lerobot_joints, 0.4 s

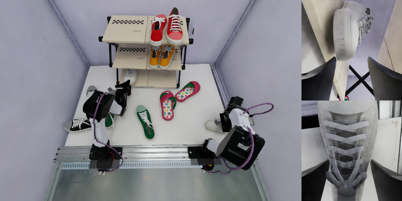R joints -33 71 39 -45 26 62, 155 -458 46, -6 -48 -88, -99 12 0, 76. L joints -17 119 38 74 -20 -91, 478 189 88, 99 6 -10, 10 -2 99, 57. Camera -113 16 849, 50 1 -86, -1 -100 -1
{"right_j1.pos": -32.7, "right_j2.pos": 71.2, "right_j3.pos": 39.0, "right_j4.pos": -44.8, "right_j5.pos": 26.0, "right_j6.pos": 61.8, "right_grip.pos": 87, "left_j1.pos": -16.8, "left_j2.pos": 118.6, "left_j3.pos": 38.3, "left_j4.pos": 74.0, "left_j5.pos": -20.2, "left_j6.pos": -90.7, "left_grip.pos": 65}

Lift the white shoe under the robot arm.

{"right_j1.pos": -33.0, "right_j2.pos": 72.7, "right_j3.pos": 37.8, "right_j4.pos": -42.6, "right_j5.pos": 26.3, "right_j6.pos": 61.9, "right_grip.pos": 41, "left_j1.pos": -16.1, "left_j2.pos": 119.0, "left_j3.pos": 38.8, "left_j4.pos": 75.3, "left_j5.pos": -19.0, "left_j6.pos": -90.0, "left_grip.pos": 68}
